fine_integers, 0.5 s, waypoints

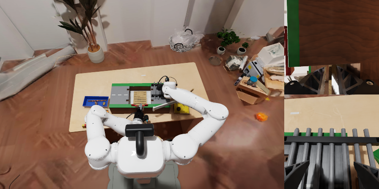R 536 -200 168, 58 -2 -81, -5 -100 -1, 72. L 447 -3 79, 96 -20 -21, -22 1 -98, 13. Camera -173 -20 1273, 52 0 -86, -4 -100 -2
53569,-19950,16810,29833,-748,9558,7166,44697,-345,7890,-12797,15125,-12544,1296

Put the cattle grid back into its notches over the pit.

54344,-20154,14050,29830,-784,9488,7266,40808,449,8756,-12828,15129,-12524,1194
